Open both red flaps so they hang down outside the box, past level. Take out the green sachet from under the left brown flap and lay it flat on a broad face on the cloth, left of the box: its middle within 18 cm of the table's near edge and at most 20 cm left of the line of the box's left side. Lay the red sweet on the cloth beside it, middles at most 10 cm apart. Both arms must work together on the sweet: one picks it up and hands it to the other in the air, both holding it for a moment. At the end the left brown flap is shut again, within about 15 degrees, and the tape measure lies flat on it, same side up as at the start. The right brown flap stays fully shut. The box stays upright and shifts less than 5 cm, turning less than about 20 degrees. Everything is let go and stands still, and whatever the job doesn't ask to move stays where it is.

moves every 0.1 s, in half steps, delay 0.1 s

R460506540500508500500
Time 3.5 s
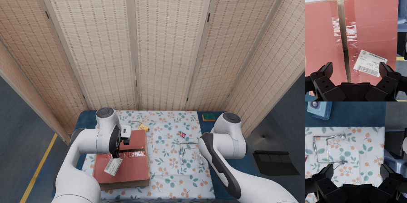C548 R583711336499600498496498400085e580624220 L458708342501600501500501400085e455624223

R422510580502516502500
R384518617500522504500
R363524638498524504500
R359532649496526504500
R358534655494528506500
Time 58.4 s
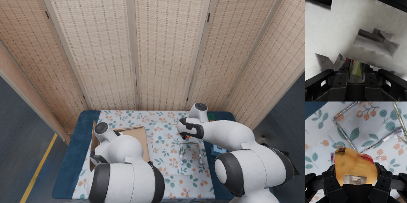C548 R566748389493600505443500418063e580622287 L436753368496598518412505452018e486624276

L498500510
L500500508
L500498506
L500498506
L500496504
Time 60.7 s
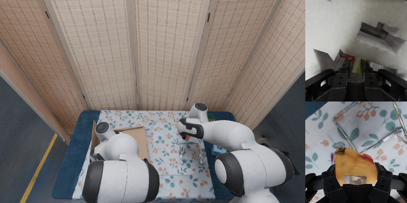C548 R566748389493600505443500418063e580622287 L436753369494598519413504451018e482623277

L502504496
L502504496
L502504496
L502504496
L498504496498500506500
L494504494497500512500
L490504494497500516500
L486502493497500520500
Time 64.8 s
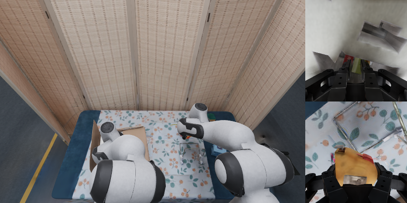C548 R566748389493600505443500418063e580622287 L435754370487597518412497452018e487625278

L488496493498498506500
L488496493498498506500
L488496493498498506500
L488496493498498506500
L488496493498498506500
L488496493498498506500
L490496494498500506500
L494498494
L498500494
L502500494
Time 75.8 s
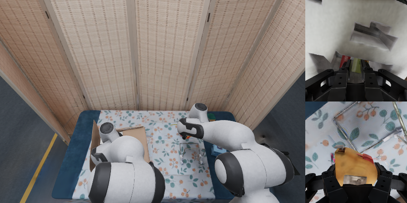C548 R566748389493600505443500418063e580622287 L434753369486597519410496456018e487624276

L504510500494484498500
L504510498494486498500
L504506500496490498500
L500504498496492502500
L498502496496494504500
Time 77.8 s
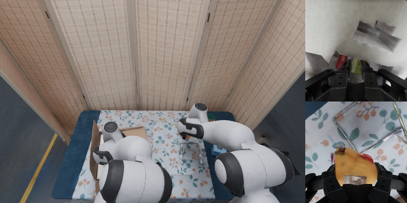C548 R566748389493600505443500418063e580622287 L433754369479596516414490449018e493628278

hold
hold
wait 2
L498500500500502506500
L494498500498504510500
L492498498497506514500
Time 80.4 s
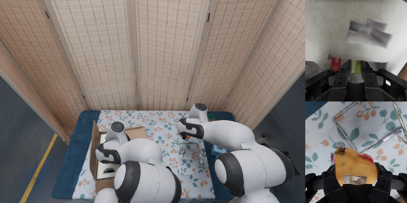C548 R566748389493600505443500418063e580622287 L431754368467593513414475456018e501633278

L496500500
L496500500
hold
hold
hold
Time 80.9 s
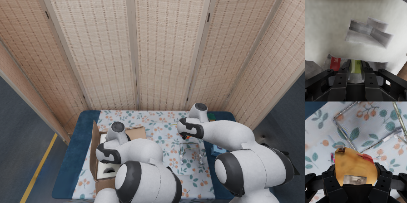C548 R566748389493600505443500418063e580622287 L430754368466593513414475455018e502634278

hold
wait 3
L498498498
L498496498500500502500
L498494496
L498492496500500504500
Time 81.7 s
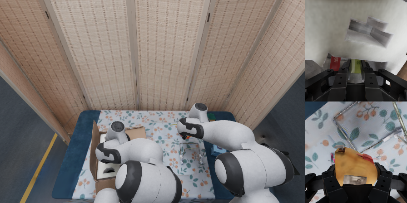C548 R566748389493600505443500418063e580622287 L430754368466593512415474455018e502634278

L498490494500500506500
L498488494
L500488494502498506500
L502486494
L504488494
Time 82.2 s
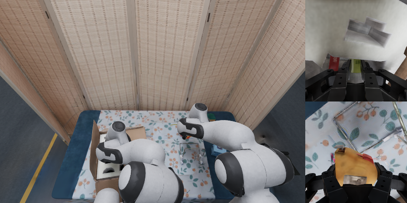C548 R566748389493600505443500418063e580622287 L429753368463592511416472454018e504635278

L504490494
L506492494
L506492494
L508494494
L508498496
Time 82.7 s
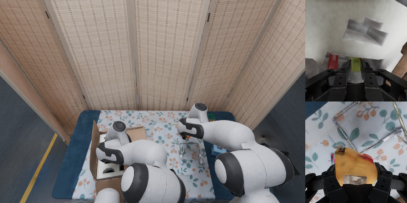C548 R566748389493600505443500418063e580622287 L428751368461591512417471453018e506636277

L508502496
L508504498
L508504500
L506502502
L504502502
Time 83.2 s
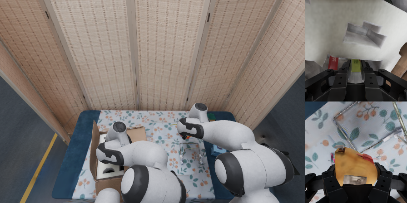C548 R566748389493600505443500418063e580622287 L429751367461591512416471453018e506636276

L504502502
L504502502
L504502502
L504502502
L504502502
L504502502
L504502502
L502502502
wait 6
L502500506502498496494
L506502508502498490494
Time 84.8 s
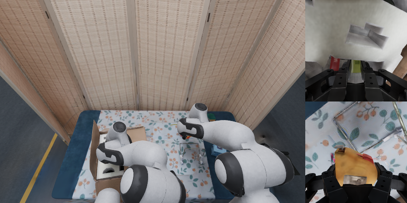C548 R566748389493600505443500418063e580622287 L430752367462592512416471454017e505635276

L510502510503496486500
L512504511505496482500
L510502508503496484500
L506500506503498488500
L502498504502500492500
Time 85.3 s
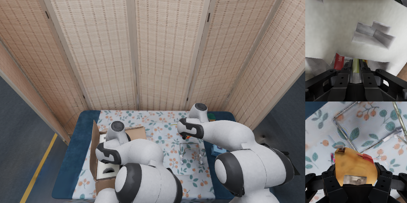C548 R566748389493600505443500418063e580622287 L431752368467594513416477452012e502633277

hold
L498496502
L496496502
L496496502
L496496500
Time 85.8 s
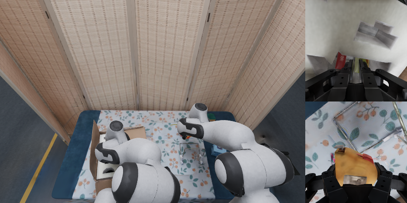C548 R566748389493600505443500418063e580622287 L432752368470594513415479451012e500632277

L498498500
hold
hold
hold
hold
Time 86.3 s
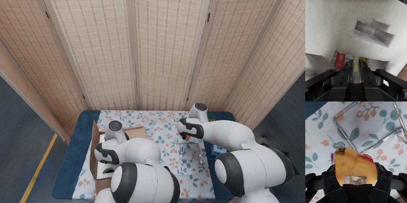C548 R566748389493600505443500418063e580622287 L431752369470595513415480452012e500632277

L500502498500500496506
L500504498500500492506
L498508498500500492500
L498510498500500494500
L496512498
L496512500
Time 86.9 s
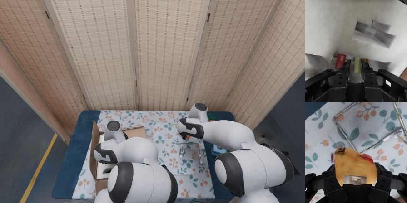C548 R566748389493600505443500418063e580622287 L431752368473595513414483452018e498630277

L496510500
L496508502
L492506502502500504500
L490506502502502508500
L486504501500502510500
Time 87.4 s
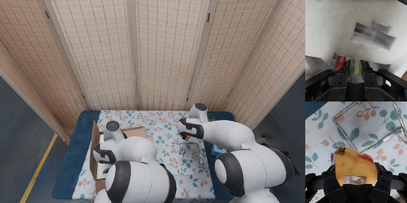C548 R566748389493600505443500418063e580622287 L431753368474596513414484452018e497630278

L484504499499502514500
L480504499499502516500
L478502499499502518500
L478502497497502516500
L480502497499500514500
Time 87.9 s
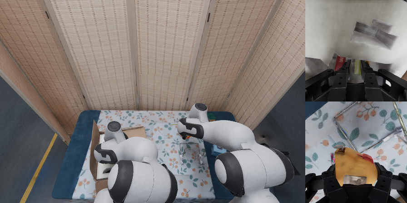C548 R566748389493600505443500418063e580622287 L431754368472595513414481453018e498631278

L482502497499500512500
L482502497500500510500
L484502497500500510500
L486502495500500508500
L490502496500500506500
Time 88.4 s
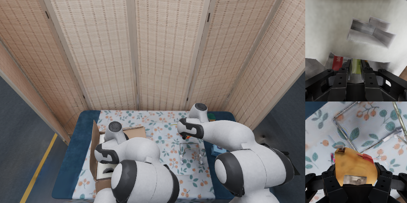C548 R566748389493600505443500418063e580622287 L430754368469594513414478453018e500632279

L494502496
L494500496
L494500496
L496500496
L496500496
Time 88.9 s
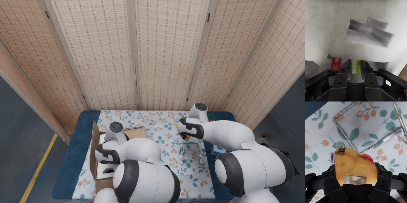C548 R566748389493600505443500418063e580622287 L429754368467593514414476454018e501633279

L494498496500496502500
L494496496498498504500
L494494496
L494492494498498506500
L496490494498498506500
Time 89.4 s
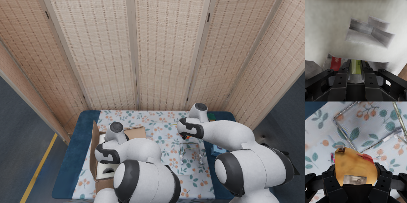C548 R566748389493600505443500418063e580622287 L429754368466593513415475454018e501633279

L496488494498500508500
L496490494498500508500
L496490494498500506500
L494492494
L494492494
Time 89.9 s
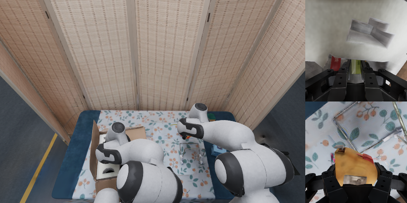C548 R566748389493600505443500418063e580622287 L429753368463592513416473454018e503634278

L496492496
L496494496
L498496498
hold
hold
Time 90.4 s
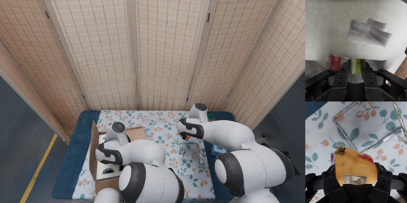C548 R566748389493600505443500418063e580622287 L428752368462592513416472453018e504635278

hold
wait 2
L502498500
L502496498500500502500
L502494498498500504500
L502494496500500506500
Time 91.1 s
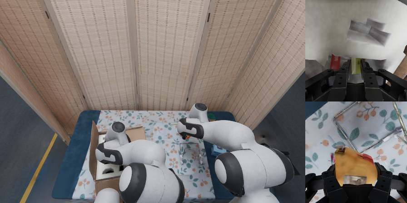C548 R566748389493600505443500418063e580622287 L428752367462592512416471453018e505636277

L500492496500500508500
L500492496500498510500
L500492494500498510500
L498492494500498510500
L498494494500498506500
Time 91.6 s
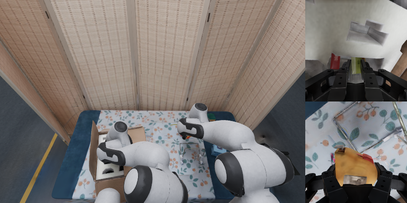C548 R566748389493600505443500418063e580622287 L428751367459590511417468454018e508638275

L498498496
L498500496
L498502496
L498502498
hold
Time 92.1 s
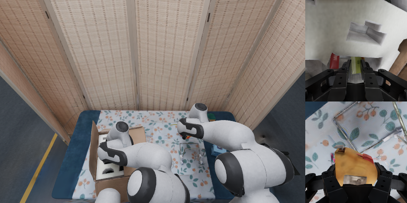C548 R566748389493600505443500418063e580622287 L428750367457590511418466454018e510639274

hold
hold
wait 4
L498498496502498502500
L498494494504494504500
L498490494506490506500
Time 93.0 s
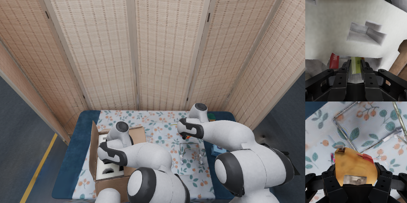C548 R566748389493600505443500418063e580622287 L428750366456589511419466453018e510639274

L500488494506490506500
L500488496504492506500
L500490498502496504500
L500492498
L500494500
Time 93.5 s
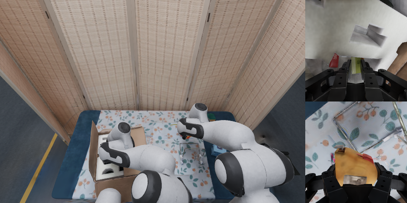C548 R566748389493600505443500418063e580622287 L428749366453588511422465448018e513641272

L500496500
hold
hold
hold
hold
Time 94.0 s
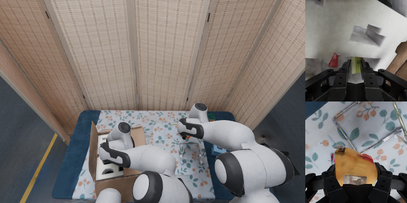C548 R566748389493600505443500418063e580622287 L428748365453587511422464448018e513642272

hold
hold
L502500502500500498482
L502500502500500498482
L502500502500500498485
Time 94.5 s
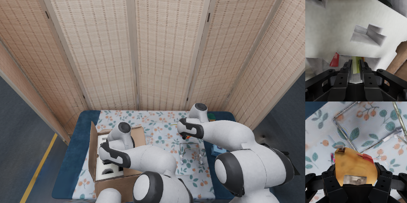C548 R566748389493600505443500418063e580622287 L428748365452587511422464448010e514642272

L502502502500500498495
L508504504
L512506507
L512506507
L512506507
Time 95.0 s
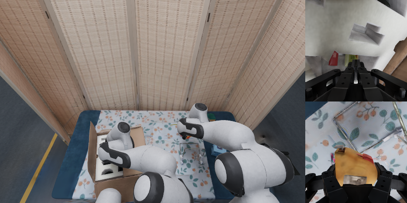C548 R566748389493600505443500418063e580622287 L427748365452587510423464447001e514642272

L512506507
L510504506
L508502506
L504502504
hold
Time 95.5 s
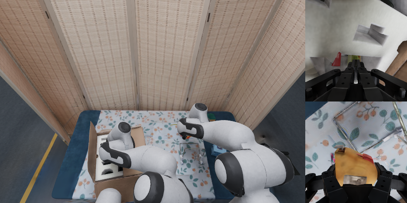C548 R566748389493600505443500418063e580622287 L428748365453587511422464448001e514642272

hold
hold
hold
hold
hold
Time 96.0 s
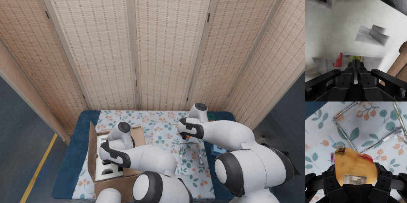C548 R566748389493600505443500418063e580622287 L428748365454588511422465448001e513642272

hold
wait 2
L500504502505496488499
L500510504509490476499
L500516506510492466517
L498518506510498462517
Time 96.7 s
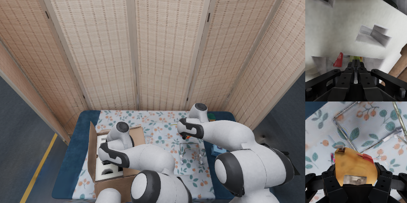C548 R566748389493600505443500418063e580622287 L428749366457590511422469445003e511640273

L500516506508500468514
L504516504505502472505
L508518502505502476500
L508516504505502484500
L506514504505502488500
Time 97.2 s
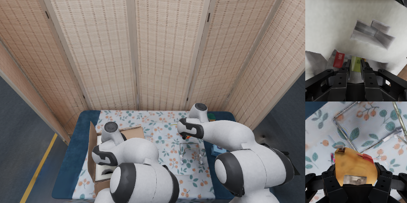C548 R566748389493600505443500418063e580622287 L427752366473595513419484444018e499631277

L504512502504502492500
L504514502502502494500
L504510500
L504508500
L502504500
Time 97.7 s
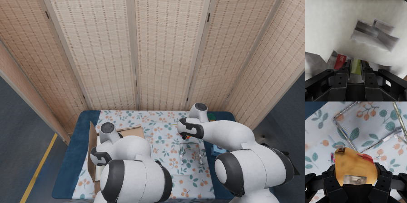C548 R566748389493600505443500418063e580622287 L428754366478596514418489445018e493628279

hold
hold
hold
hold
hold
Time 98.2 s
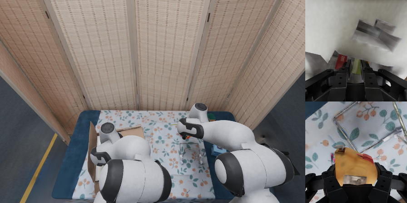C548 R566748389493600505443500418063e580622287 L428754367478596515417489445018e492628279

L500502496
L500502496
L500502496
L496502496500500506500
L492502496498500510500
L488500493495500514500
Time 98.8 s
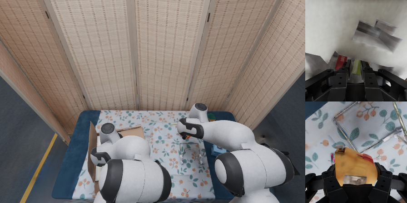C548 R566748389493600505443500418063e580622287 L428754367477596515417489445018e493628279

L482498493493500516500
L482498493493498516500
L484498495495498512500
L486496495496496510500
L488496495496496508500
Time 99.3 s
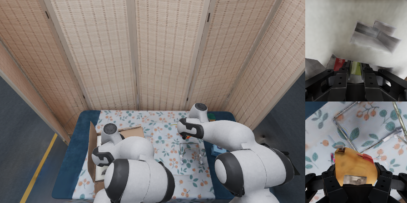C548 R566748389493600505443500418063e580622287 L427755366473595514417485447018e495630280

L490496496498496506500
L490496496498496506500
L492498496498496506500
L494498496498496504500
L494498496
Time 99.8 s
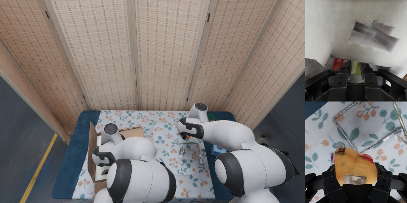C548 R566748389493600505443500418063e580622287 L427755366471595514418483446018e497631280

L494498498
L496498498
L496498498
L496498498
L496498498
